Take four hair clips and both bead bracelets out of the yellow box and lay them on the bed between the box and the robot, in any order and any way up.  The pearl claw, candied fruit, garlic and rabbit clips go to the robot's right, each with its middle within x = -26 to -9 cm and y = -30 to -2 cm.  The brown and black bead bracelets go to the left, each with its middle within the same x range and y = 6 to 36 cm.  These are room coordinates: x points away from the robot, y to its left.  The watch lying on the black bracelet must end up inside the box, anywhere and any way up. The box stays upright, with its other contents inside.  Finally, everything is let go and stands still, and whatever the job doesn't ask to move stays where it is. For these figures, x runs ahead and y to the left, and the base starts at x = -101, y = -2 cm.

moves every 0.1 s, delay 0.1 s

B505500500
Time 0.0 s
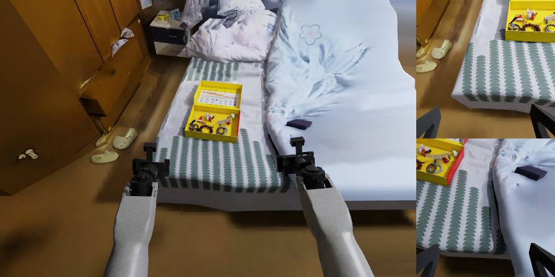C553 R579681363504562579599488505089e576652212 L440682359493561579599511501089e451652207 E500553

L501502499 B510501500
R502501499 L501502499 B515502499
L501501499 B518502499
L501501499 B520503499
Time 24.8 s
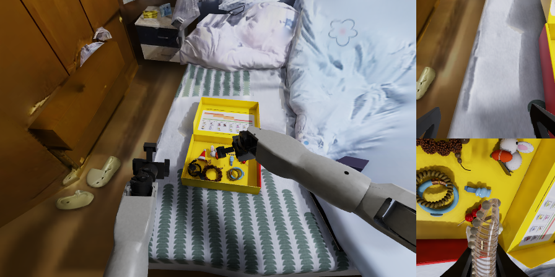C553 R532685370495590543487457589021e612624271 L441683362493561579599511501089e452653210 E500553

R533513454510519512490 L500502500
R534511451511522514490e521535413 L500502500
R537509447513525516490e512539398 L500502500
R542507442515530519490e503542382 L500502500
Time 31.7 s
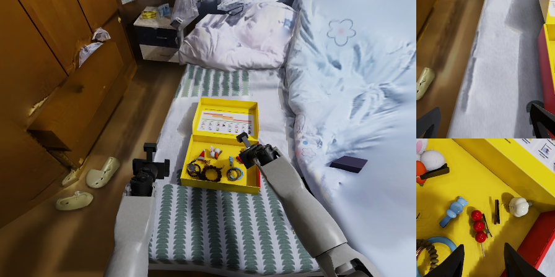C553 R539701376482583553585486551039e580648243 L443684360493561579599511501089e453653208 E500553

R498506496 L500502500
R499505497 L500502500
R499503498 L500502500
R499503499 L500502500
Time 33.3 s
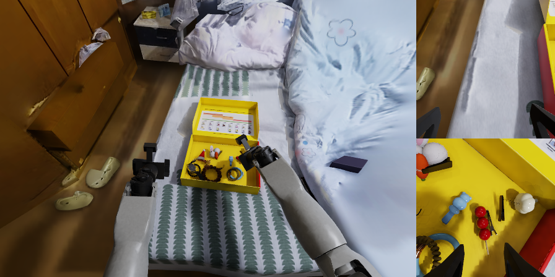C553 R537705373481584551584487553039e580648243 L443684360493561579599511501089e453653208 E500553

R497520514502492494492 L500502500
R501521517501494495495 L500502500
R501520517501496497500 L500502500
R500518515 L500502500
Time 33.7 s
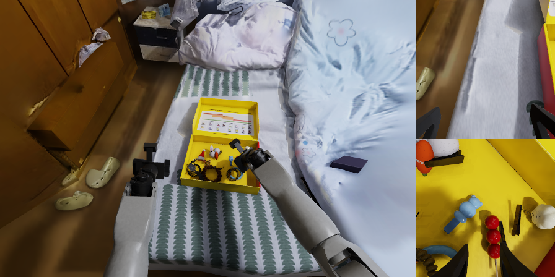C553 R535713378481584550578482560031e579646249 L443684360493561579599511501089e453653208 E500553

R498517513 L500502500
R496512509 L500502500
R496509506 L500502500
R499505503 L500502500
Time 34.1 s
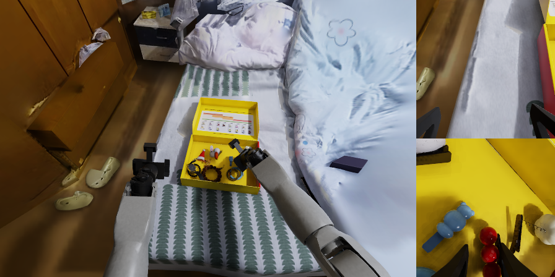C553 R534718382481584550577482560031e577644253 L443684360493561579599511501089e453653208 E500553

R501504502 L500502500
R501503501500500499469 L500502500
R501503500500500499469 L500502500
R501503500500500499483 L500502500
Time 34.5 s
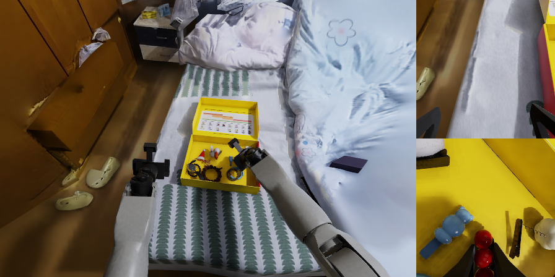C553 R534718382481584551577481560017e576644254 L443684360493561579599511501089e453653208 E500553

R501503499500500500484 L500502500
R501503500500500500484
R499497500 L500502500
R496491500 L500502500
R492479498 L500502500
R487465499502500501490 L500502500
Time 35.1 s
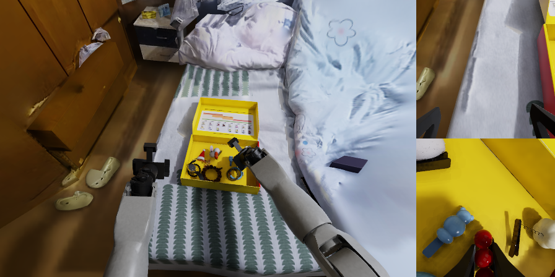C553 R532712382482584551578481560017e576645252 L443684360493561579599511501089e453653208 E500553

R486457496508499504490e502510479 L500502500
R489458491512498506490e504514468 L500502500
R494473484511499506490 L500502500
R497483483510499505490 L500502500
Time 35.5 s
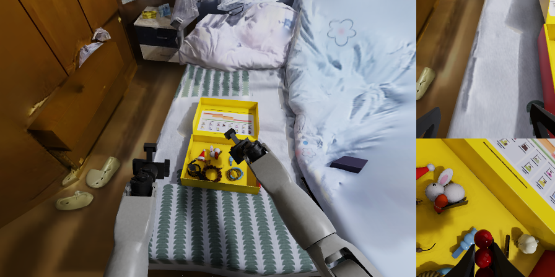C553 R527696381475575561578479559017e577647246 L443684360493561579599511501089e453653208 E500553

R500490489507499503490 L500502500
R500494493504499502490
R503498498 L500502500
R504497503 L500502500
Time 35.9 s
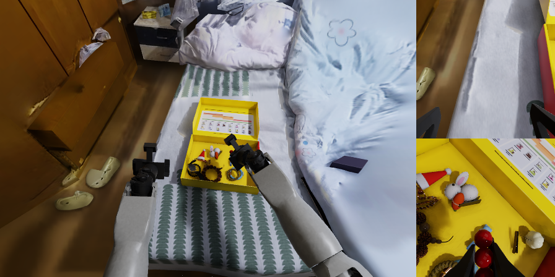C553 R525695375472572564578478559017e578649239 L443684360493561579599511501089e453653208 E500553

R504498502
R503499502
R503500501
R502501501 L500502500
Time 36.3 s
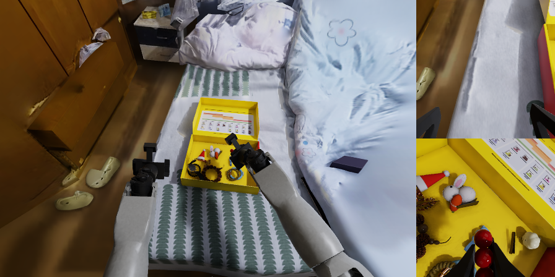C553 R526694376472571564578478559017e578649238 L443684360493561579599511501089e453653208 E500553

L500502500
L500502500
L500502500
L500502500
hold
L500502500
L500502500
L500502500
R502502495500501500490 L500502500
R505502490500502501490
R511503478500505501490 L500502500
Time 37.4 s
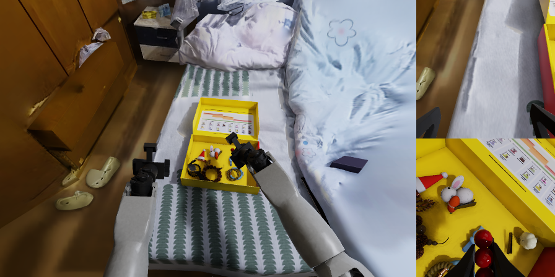C553 R527691377472569566579477557017e579650235 L443684360493561579599511501089e453653208 E500553

R516509464499507501490 L500502500
R521513447497509502490 L500502500
R525513439497511503490 L500502500
R528510435497512503490e492507428 L500502500
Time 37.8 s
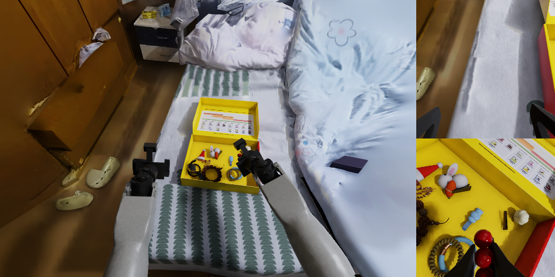C553 R536691363478569569585479547017e579652221 L443684360493561579599511501089e453653208 E500553

R529509431498513504490e488503423 L500502500
R529508427498514504490e484499419 L500502500
R531508422498515505490e482494415 L500502500
R533509418497516505490e480489413
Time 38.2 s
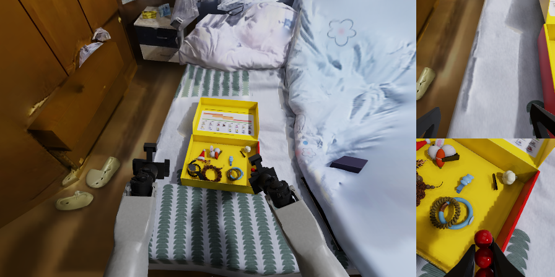C553 R546692345486569571592482535017e577652200 L443684360493561579599511501089e453653208 E500553

R537510414497518505490e477483411
R536523419494517504490e477482422 L500502500
R532535423491516503490e477482433
R523549440489512502490e482488458 L500502500
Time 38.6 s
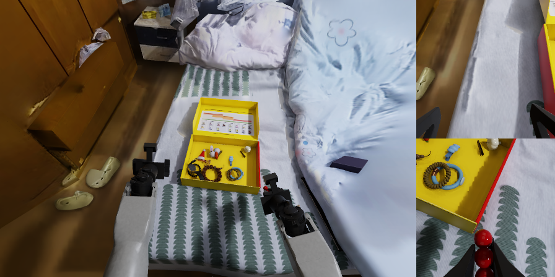C553 R558695325495571570597487520017e573649181 L443684360493561579599511501089e453653208 E500553

R511556460488507502490e488496482 L500502500
R501549481489502501490 L500502500
R498532499493500500490 L500502500
R497517505497500500490 L500502500
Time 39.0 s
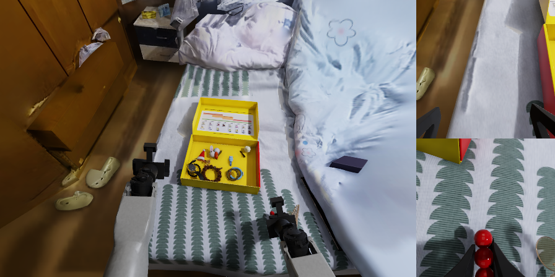C553 R562714313499581559598490515017e570647174 L443684360493561579599511501089e453653208 E500553

R497513503 L500502500
R497509500498500501518
R497506499498500501518 L500502500
R497504498499500500516 L500502500
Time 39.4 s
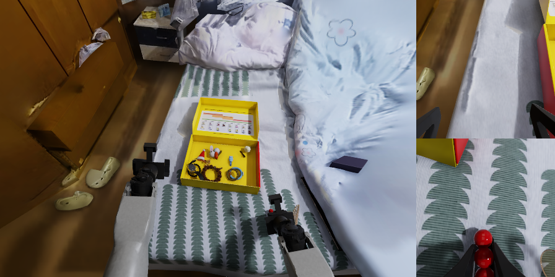C553 R562716315500581558598490515031e570648177 L443684360493561579599511501089e453653208 E500553

R497504497 L500502500
R497504498 L500502500
R498504498 L500502500
R498504498 L500502500
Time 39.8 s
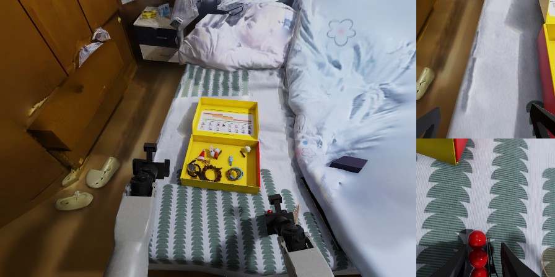C553 R562716315499581558598490515033e570648177 L443684360493561579599511501089e453653208 E500553

R499503499 L500502500
R499502500 L500502500
R500503500 L500502500
R500503499
R500502500
hold
L500502500
L500502500
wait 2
L500502500
R500502500 L500502500
R500502500 L500502500
R500496499501500500500 L500502500
R500490498503500501500 L500502500
R500473496507500501500
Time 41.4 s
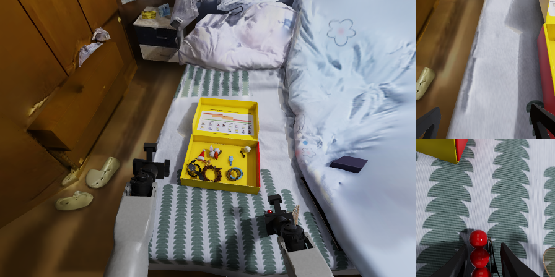C553 R562714315499581559598490515033e569647175 L443684360493561579599511501089e453653208 E500553

R499462493509500501500 L501502500
R486456503510503502500 L500502500
R475456517511507504500 L500502500
R460471537508510507507
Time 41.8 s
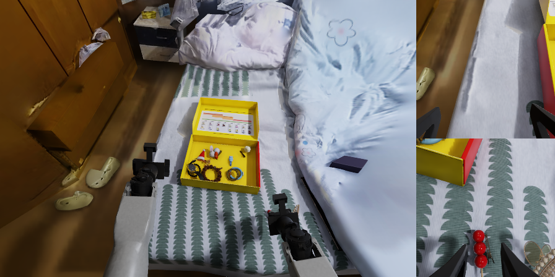C553 R560699315502573568599490508033e566646172 L443684360493561579599511501089e453653208 E500553

R466487530504506507507e480510524 Le500502500
R484496518501503504505e507509517 L500502500e500502500
R485501524500505503500
R497505518500506500505e496507519 Le500502500
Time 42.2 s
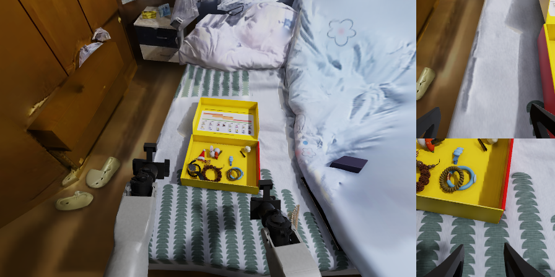C553 R550695324502570571600496501039e558648178 L442684360493561579599511501089e453653208 E500553

R486502513500502503500e503507514 L500502499e500502499
R489495507502498502500e516505507 L500502500e500502500
R505499502e520505503 L500502500e500502500
R510503500e522504502 Le500502500
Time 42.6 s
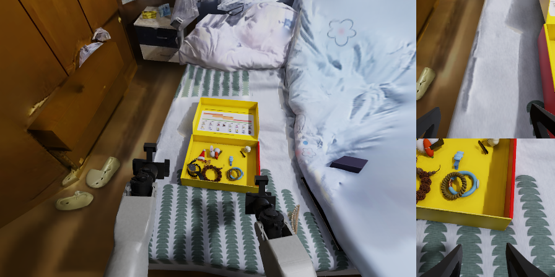C553 R545694328502570572600499499043e559649183 L443684360493561579599511501089e453653208 E500553

R484503521500505503500 L500502500
R481502521501504503500e491507522 L500502500e500502500
R482498517501503503500e500507519 L500502500e500502500
R492495508e516505510 L500502500e500502500
